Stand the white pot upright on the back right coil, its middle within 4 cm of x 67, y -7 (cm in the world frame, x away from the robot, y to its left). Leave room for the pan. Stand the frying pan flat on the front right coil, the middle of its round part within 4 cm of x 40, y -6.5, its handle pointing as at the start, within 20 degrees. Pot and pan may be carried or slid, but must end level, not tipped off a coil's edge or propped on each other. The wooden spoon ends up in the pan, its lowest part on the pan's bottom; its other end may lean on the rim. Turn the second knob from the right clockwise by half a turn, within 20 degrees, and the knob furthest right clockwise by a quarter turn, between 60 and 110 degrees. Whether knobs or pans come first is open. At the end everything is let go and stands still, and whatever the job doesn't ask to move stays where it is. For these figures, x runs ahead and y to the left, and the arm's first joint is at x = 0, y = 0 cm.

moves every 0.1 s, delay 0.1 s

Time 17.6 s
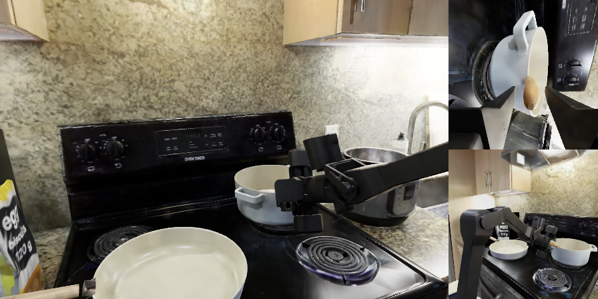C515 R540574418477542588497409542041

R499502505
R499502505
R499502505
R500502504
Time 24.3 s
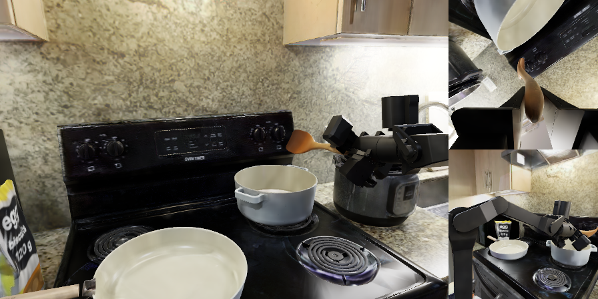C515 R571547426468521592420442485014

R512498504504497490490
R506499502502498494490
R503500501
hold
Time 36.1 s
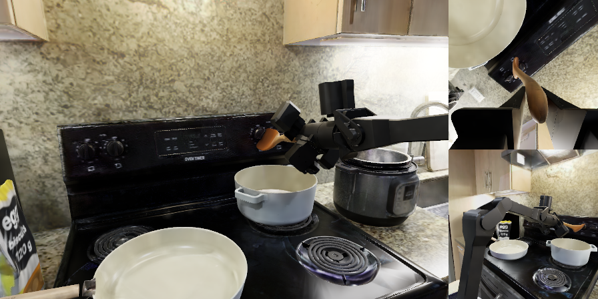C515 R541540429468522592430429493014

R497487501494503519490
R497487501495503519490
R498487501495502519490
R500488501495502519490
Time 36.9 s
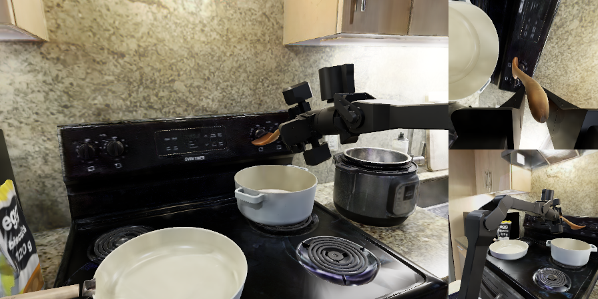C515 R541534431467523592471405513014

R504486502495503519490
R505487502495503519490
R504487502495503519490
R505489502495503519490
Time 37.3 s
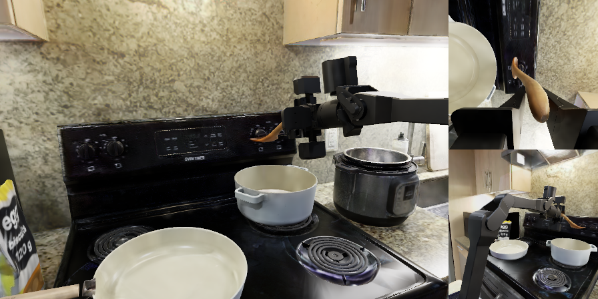C515 R542531432467523591496403523014

R506488503495503519490
R507488503495503519490
R507489503495504519490
R509491503495504519490
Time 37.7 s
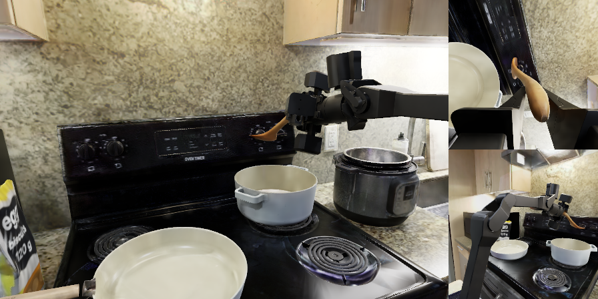C515 R544529433466523591522408532014

R509491503495504519490
R509491503495504518490
R510492503495504518490
R510494503495504518490
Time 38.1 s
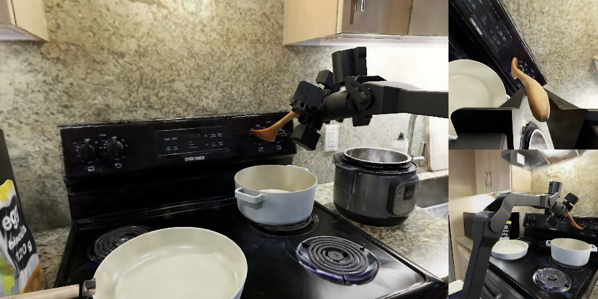C515 R546527434465523591546420538014

R511495503495504519490
R511494503495504519490
R510495503495504519490
R511496503495504518490
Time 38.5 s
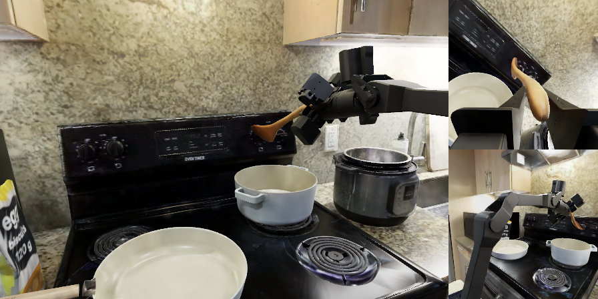C515 R549526436465523591567438542014

R511498503495504518490
R508499503497503511490
R507499502497503510490
R508499501497503511490
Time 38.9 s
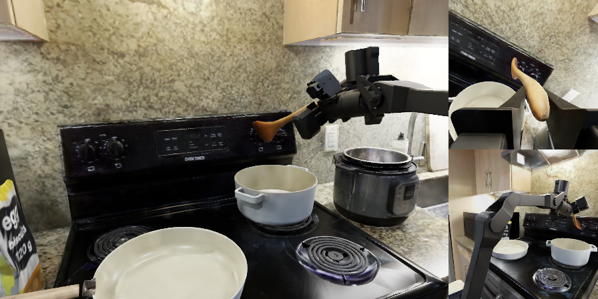C515 R552526436464522591579456542014

R509500502496504512490
R508501502496503511490
R508499502497503510490
R507501502497503509490
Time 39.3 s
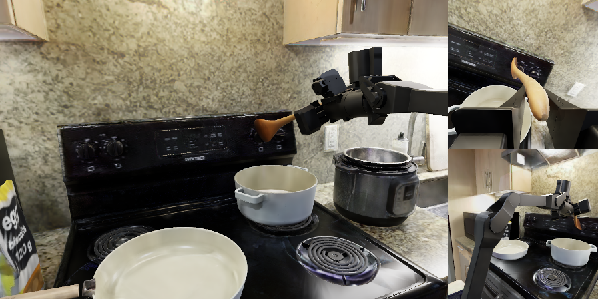C515 R554527437464522591586471541014

R507500501498503508490
R506500501498502508490
R506501501498502508490
R506501501497503508490
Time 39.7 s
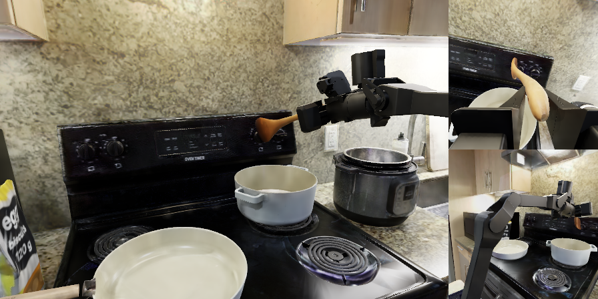C515 R555527437464522591590483540014

R506501501497503508490
R506500501498502506490
R506501501498502506490
R506503501498502508490
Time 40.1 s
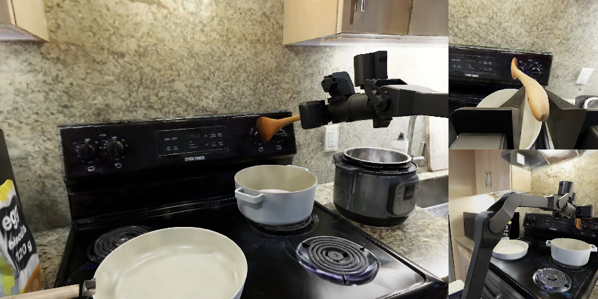C515 R556528438464522591592495538014

R506503501498503508490
R506502501497503508490
R505501501498502506490
R504500501499501503490
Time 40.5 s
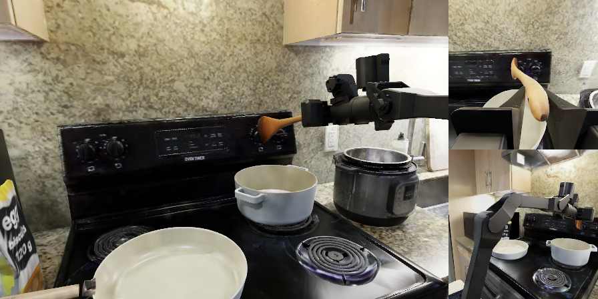C515 R557529438464521591593505536014

R503501501
R502499500
R503501501
R503500500
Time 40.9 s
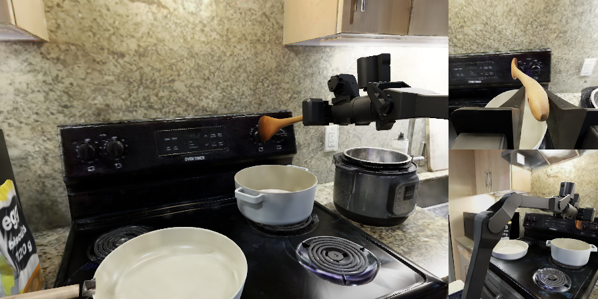C515 R558529438464521591593508535014

R502500500
R502499501
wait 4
R496499497
R491499494
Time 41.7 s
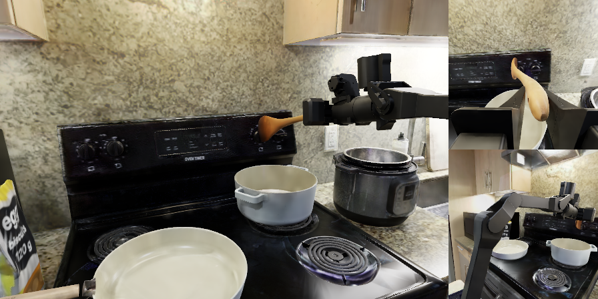C515 R558529438464521591593507535014

R488499492
R488500493
R491498494
R493499493
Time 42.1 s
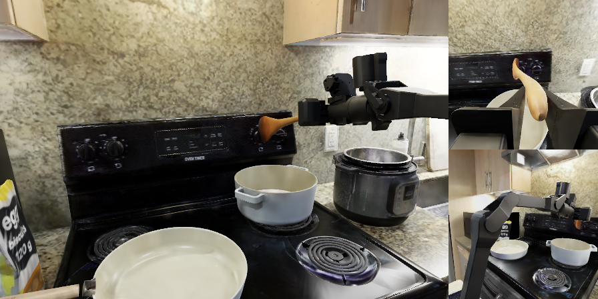C515 R555528436466521592594506534014

R492499491
R493501493
R494500493
R496499492
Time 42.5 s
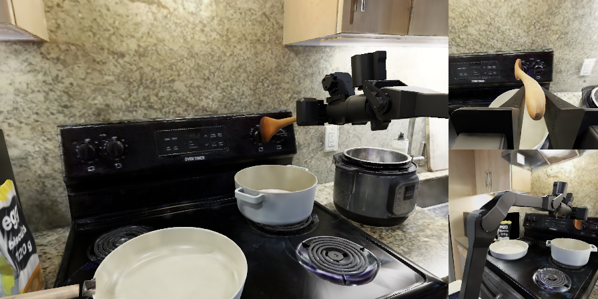C515 R554528433466521592594506533014

R496499491
R496500493
R494501493
R495499494
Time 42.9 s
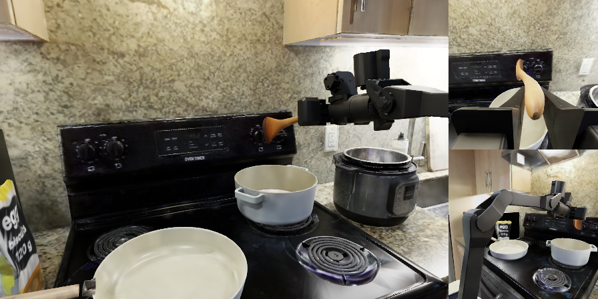C515 R554527431467521592594506533014

R495499494
R495501495
R494500494
R494500494
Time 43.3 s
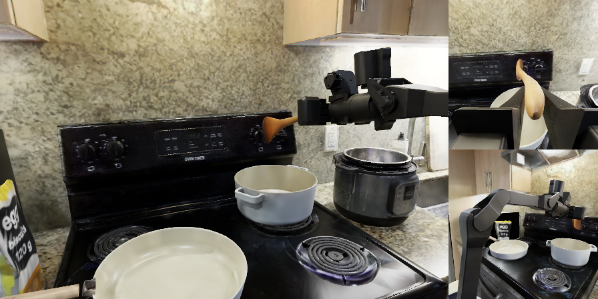C515 R553527429467521592594506533014

R494500495
R494500495
R494500495
R494500495
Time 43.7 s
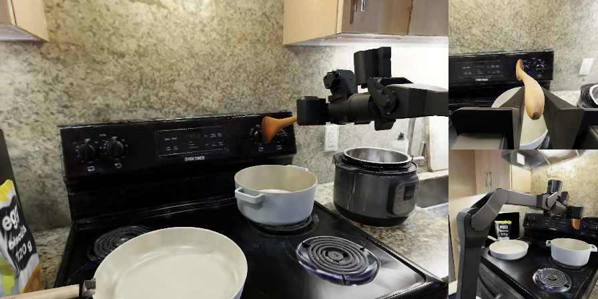C515 R553526427466521592594506533014

R493501495
R493499494
R495500496
R496500497
